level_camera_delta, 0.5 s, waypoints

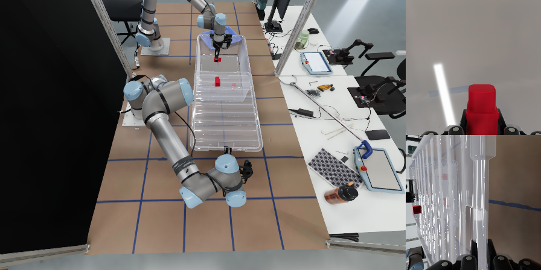R 121 816 372, 2 49 87, -1 87 -49, 13. L 112 925 1227, -1 100 0, -14 -1 -99, 32. Camera 995, 0 87 49, 100 0 0

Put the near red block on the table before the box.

R500500500500500500487 L417345472500494500469
